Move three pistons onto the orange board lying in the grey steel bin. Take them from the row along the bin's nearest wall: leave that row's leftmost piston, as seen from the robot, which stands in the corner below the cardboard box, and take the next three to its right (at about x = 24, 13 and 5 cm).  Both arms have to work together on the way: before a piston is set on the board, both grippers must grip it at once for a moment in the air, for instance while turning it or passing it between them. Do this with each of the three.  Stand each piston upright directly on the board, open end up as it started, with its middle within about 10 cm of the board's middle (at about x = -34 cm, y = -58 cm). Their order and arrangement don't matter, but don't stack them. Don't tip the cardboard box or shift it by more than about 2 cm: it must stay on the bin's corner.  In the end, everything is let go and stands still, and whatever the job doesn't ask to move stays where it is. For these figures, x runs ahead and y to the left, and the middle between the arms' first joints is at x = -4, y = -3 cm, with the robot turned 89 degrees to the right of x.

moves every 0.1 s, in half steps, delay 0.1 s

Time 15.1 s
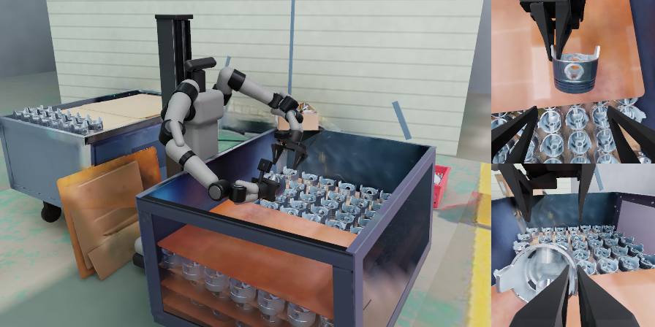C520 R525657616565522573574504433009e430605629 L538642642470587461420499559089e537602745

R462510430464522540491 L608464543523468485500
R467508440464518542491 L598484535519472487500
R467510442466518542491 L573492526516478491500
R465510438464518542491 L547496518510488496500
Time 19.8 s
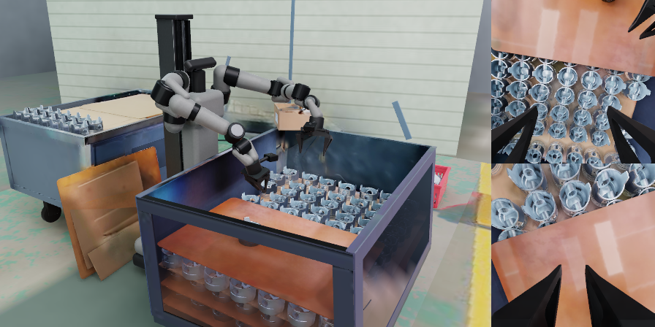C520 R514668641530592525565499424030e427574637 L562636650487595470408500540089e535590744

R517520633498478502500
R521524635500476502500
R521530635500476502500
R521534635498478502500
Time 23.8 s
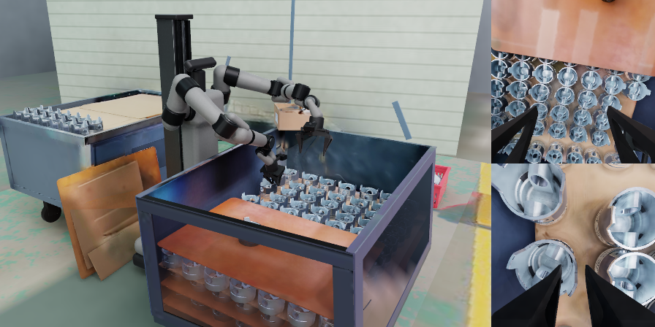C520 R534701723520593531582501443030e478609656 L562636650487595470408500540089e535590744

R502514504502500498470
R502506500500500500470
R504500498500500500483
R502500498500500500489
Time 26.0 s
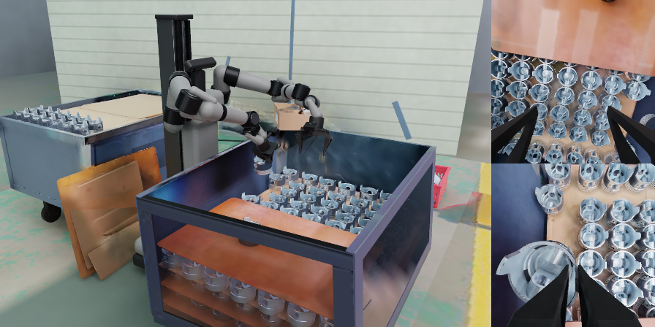C520 R524660692535580548582498443011e439581636 L562636650487595470408500540089e535590744

R463476364539508472490
R469476365541506472490
R487478356539508470490 L488504495498502502500
R495480354539508470490 L473508489
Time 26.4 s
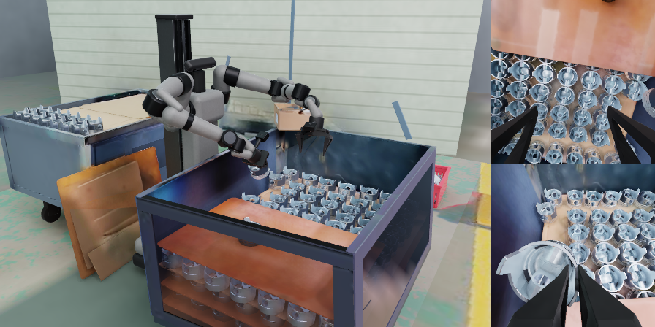C520 R518655666551555566580498440011e418584633 L562636650487595470409500541089e536591744

R509484365541506472490 L445512477490514506500
R522486373543506470490 L420520468483522513500
R536490382539506472490 L408526463479530515500
R543494398537502474490 L410526462477530515500
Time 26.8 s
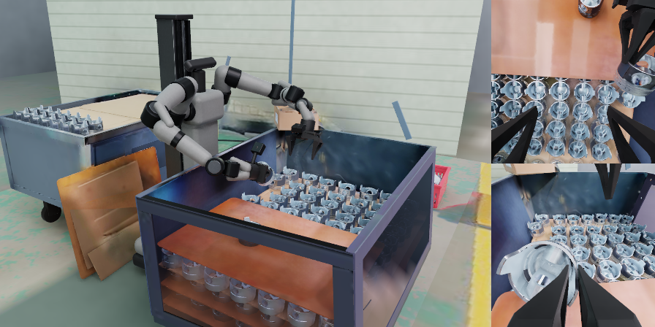C520 R521652638562525574577499436011e419596630 L546639643476590464416500554089e536596745

R542496422525500481490 L424522470481524513500
R541494438515500485490 L437518475487518511500
R530490462508498492490 L455510480492510508500
R527482471506500496490 L459506482494506506500
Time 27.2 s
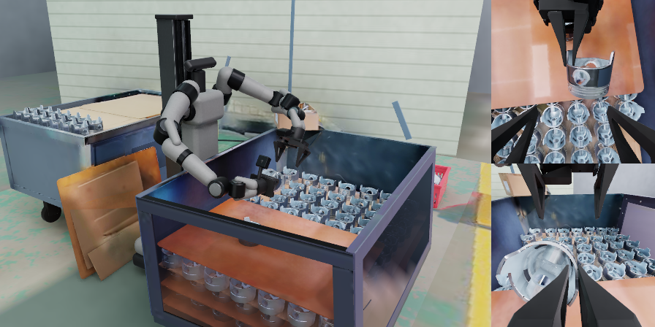C520 R528653624564511576576500435011e427607628 L534643639466585460424499565089e537604745

R511488489 L480500491
R506492494 L496498498
R502492496
R502490498
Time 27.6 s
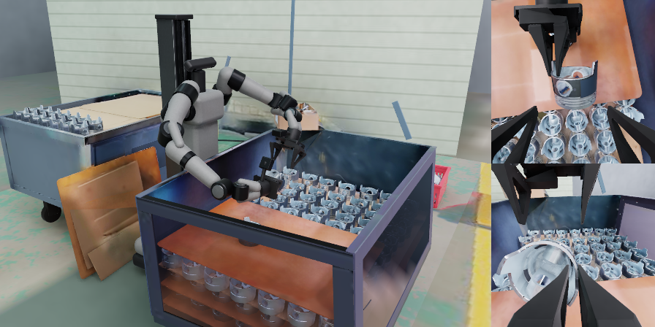C520 R529653623564511576577502436011e430609628 L532643638464584459425500566089e537605744

R504488498
R504488498
R504488498
R504488496
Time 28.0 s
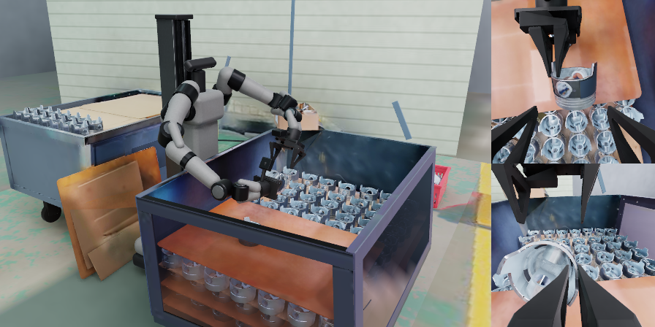C520 R529653623564511576577502436011e430609628 L531643638464584459425500566089e537605744

R502488496
R502488496
R502490498
R502490496
R502490496
R502490496
R502490498
R502490498
R502490496
R502490496
R502490496
R502490496
R502490498
R502490498
R502490496
R502490496
R502490496
R502490496
R502490496
R502490498 L496516498502496500500
R502490498 L492532496502494500500
R502492498 L486552491504492504500
R502492496 L475564487506492506500
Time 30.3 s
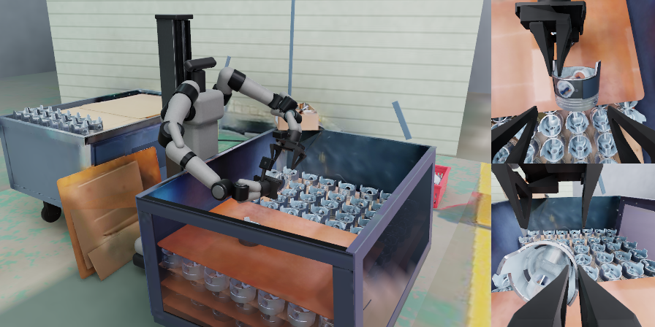C520 R529653623564510576577501436011e430610628 L531647637464583458423499564089e536607743

R502492496 L477558481504494504500
R500494498 L481548481
R500496500 L487536485
R500496500 L487530489
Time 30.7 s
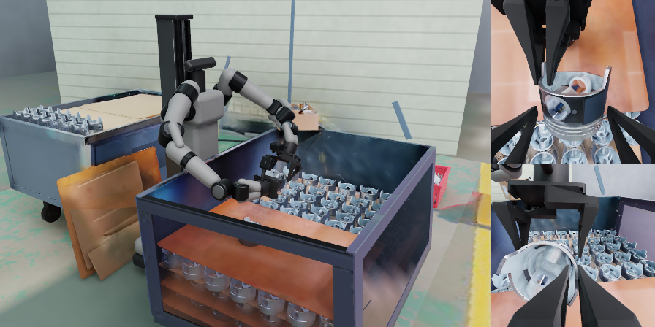C520 R530652623564510576577501436011e430610628 L527656634463583459421496561089e535612740

R500496498 L494516494502500496486
R500496498 L498504498500500496486
R500496498 L500498500500500498492
R500496496 L502500500500500498493
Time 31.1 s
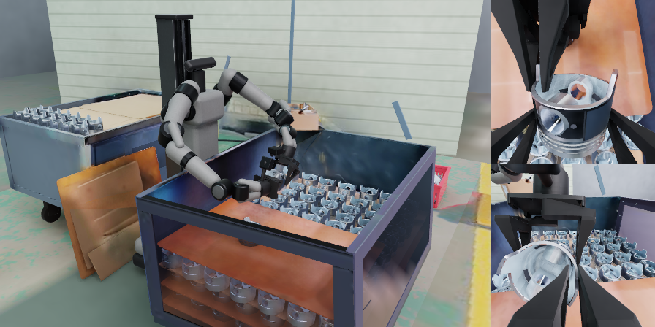C520 R530652623564510576577501436011e430610628 L526658633464583459421496561083e534614739

R500496498 L502502500500500498493
R500496498
R500496498
R502496498
R502496498
R500496498
R500496500
R500496498
hold
L502500500500500498514
L502500500500500498508
L506486508500500500506
L507474514
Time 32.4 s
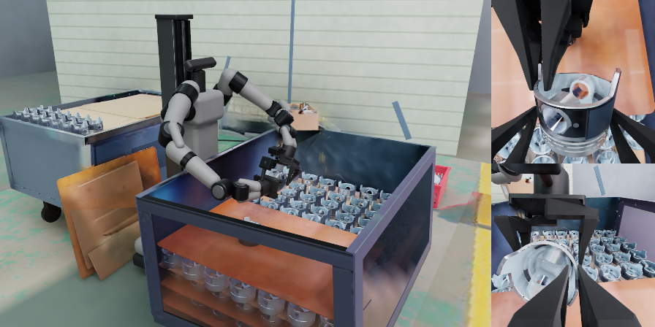C520 R530652623564509576577501436011e430610628 L527658633465584458421497561089e535613740

R497506484496502502490 L519446529
R494516470494504504490 L532422542
R490526456479508519490 L561412553510488496500
R490530458468512534490 L583420560519478489500
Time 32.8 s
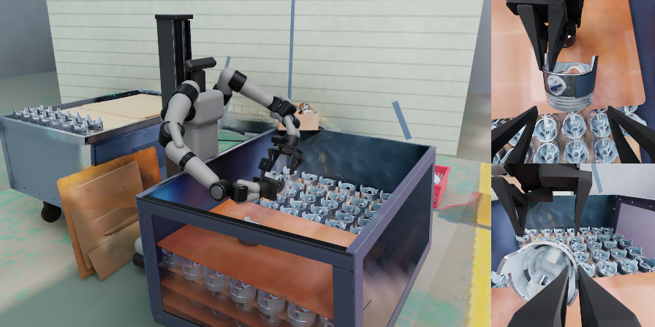C520 R529655617566516574574502433011e430607628 L534645639467585459420498560089e536605744

R492524456460516540490 L599444551521474487500
R491516450460516540490 L608466541521472487500
R494516454460514540490 L596486533519476489500
R494520458460514538490 L572496528518482493500
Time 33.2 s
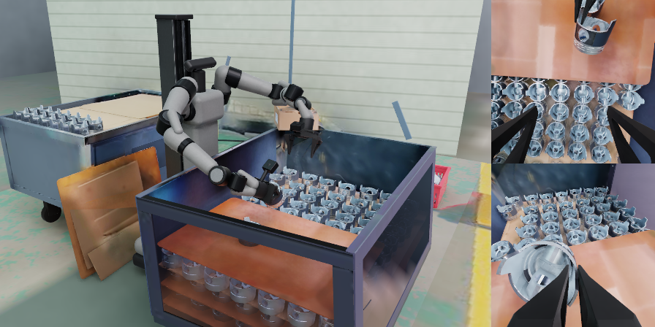C520 R526662608562554557565504424011e430597629 L555636648484593466410501545089e536593745

R494526464460514538490 L541496516510490496500
R494530466460514540490 L520494505
R499536476460512540490 L504496502
R503538480460512538490
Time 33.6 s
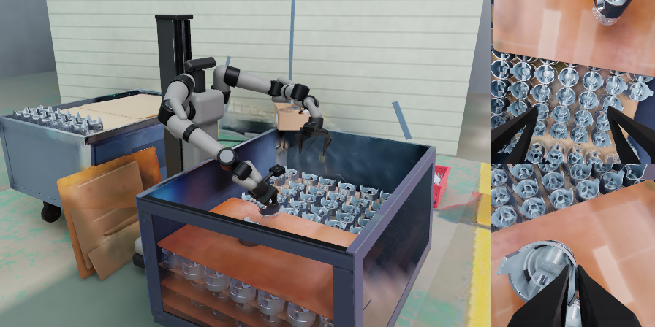C520 R523669600547582532555501416011e433590631 L563636650488595470408501540089e536590744

R505548488469508530490 L494500502
R506558492477506521490 L494502502
R500558492487502513490 L494502500
R494554490494500506490 L494500500
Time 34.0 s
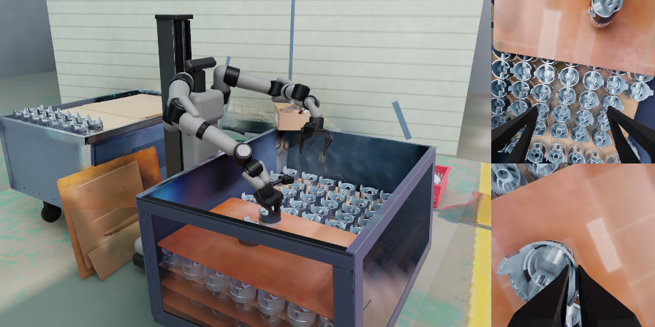C520 R525679600535592517551496414011e439590632 L563636650488595470408501540089e536590744

R492538490 L494500500
R496524492 L494500502
R502514496 L494500500
R502516496 L494502500
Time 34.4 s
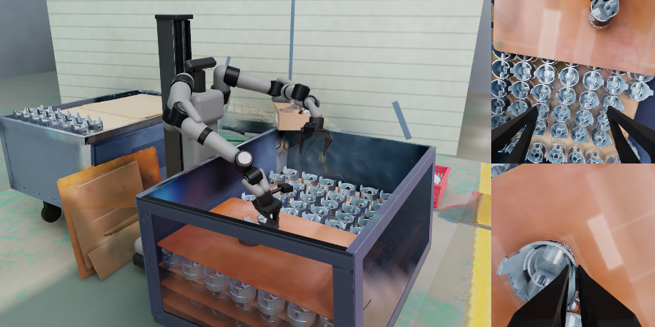C520 R524684599534592517551497414011e441592632 L563636650488595470408501540089e536590744

R500520496 L494500500
R498522496 L494500502
R498524498 L494502502
R496528498 L494502502
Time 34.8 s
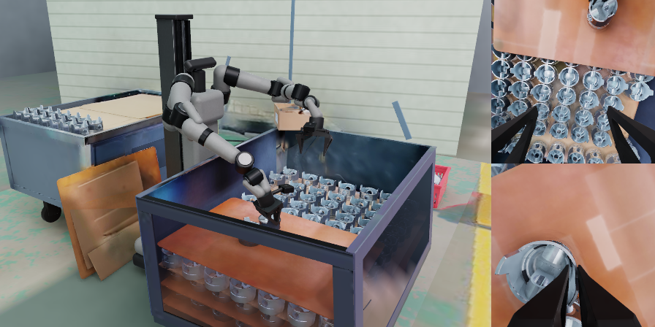C520 R525684598536592516551496414011e442593632 L562636650488595470408501540089e536590744

R494528500 L494500500
R490526501 L494500500
R490524502 L494500500
R490524502 L494502500
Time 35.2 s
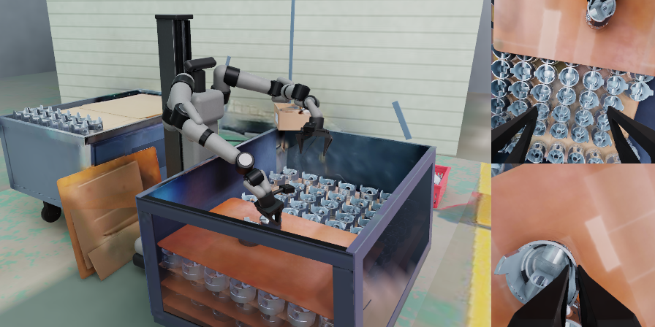C520 R525684598536592516551495414011e442594632 L562636650488595470408501540089e536590744

R490524502 L494502500
R490524502 L494500502
R490524502 L494500502
R490524502 L494500500
R490524502 L494502500
R490524502 L494502502
R490524502 L494500502
R490524502 L494500500
R490524502 L494500500
R490524502 L494500500
R490524502 L494500502
R490524502 L494502502
R490524502 L494500500
R490524502 L494500500
R490524502 L494502500
R490524502 L494502502
R490524502 L494500502
R490524502 L494500500
R490524502 L494500500
R490524502 L494502500
R490524502 L494500502
R490520502498500504521 L494500502
R490514502498500504521 L494502500
R490508502498500504518 L494502500
R488502501 L494500500
R490486501 L494500502
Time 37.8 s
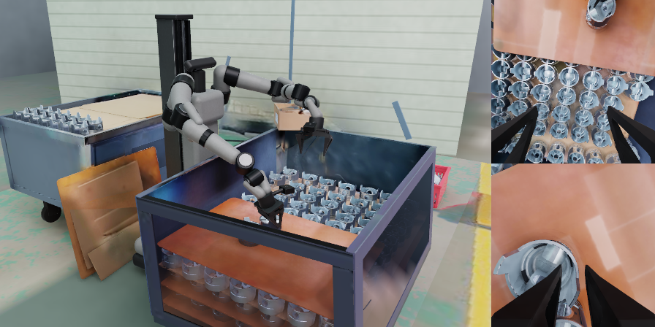C520 R525685598535592516551495414029e442593632 L562636650488595470408501540089e536590744

R490470497 L494500502
R490438501 L494502500
R488416509 L494502500
R485428553498496502500 L494500500
